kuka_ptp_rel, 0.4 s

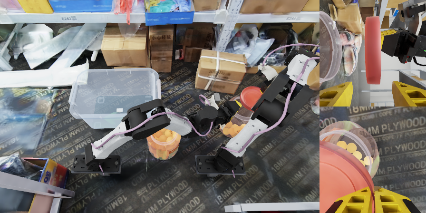R joints -40 106 92 -72 -9 -67, 293 -482 303, 16 8 -98, 46 -89 1, 1. L joints -73 139 84 54 -10 -90, 215 -342 296, 45 -89 0, -1 0 100, 43. Camera -197 -12 1011, 50 1 -86, 1 -100 0

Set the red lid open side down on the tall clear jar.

R: GRIP(0.0)
L: PTP_REL {A1 0.34, A2 2.77, A3 6.04, A4 -3.22, A5 0.31, A6 0.00}
L: GRIP(42.6)
